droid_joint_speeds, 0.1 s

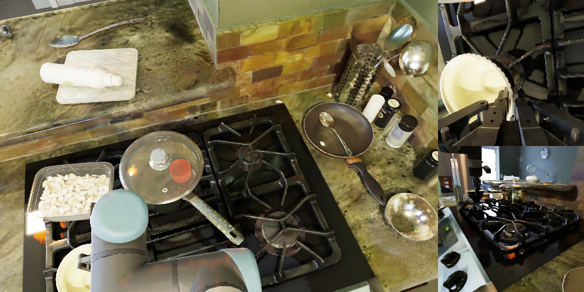R joints -187 -98 135 -128 -73 3, 382 162 119, 5 29 -95, -16 -94 -30, 4. Camera 159 -3 827, 53 -15 -83, -28 -96 0

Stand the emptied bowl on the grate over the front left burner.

[0.00, 0.00, 0.00, 0.00, 0.00, 0.00, 0.96]
